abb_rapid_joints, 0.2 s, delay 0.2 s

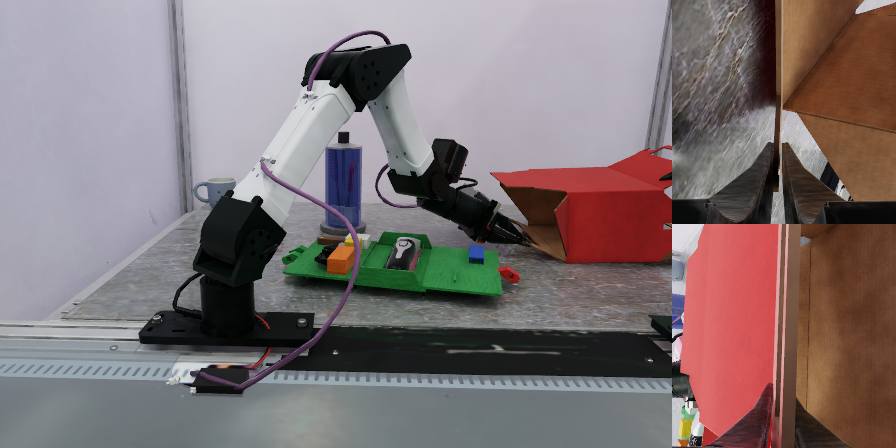R joints -42 93 47 3 -66 26, 348 -396 146, 82 50 -27, 0 -47 -88, 2. L joints -40 135 80 23 38 -64, 334 -145 31, 11 -90 -42, -2 -42 91, 3. Camera -551 157 300, 96 4 -26, 4 -100 0
T_ROB_R: MoveAbsJ [-41.7,93.2,47.1,3.4,-66.2,25.6], vmax, fine, tool0;
T_ROB_R: g_MoveTo 2.4;
T_ROB_L: MoveAbsJ [-40.0,134.8,79.8,22.9,38.2,-64.3], vmax, fine, tool0;
T_ROB_L: g_MoveTo 2.8;

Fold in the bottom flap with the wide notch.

T_ROB_R: MoveAbsJ [-42.5,93.2,45.8,1.8,-68.9,24.0], vmax, fine, tool0;
T_ROB_R: g_MoveTo 0.0;
T_ROB_L: MoveAbsJ [-39.7,135.1,79.2,22.1,37.4,-64.3], vmax, fine, tool0;
T_ROB_L: g_MoveTo 0.0;
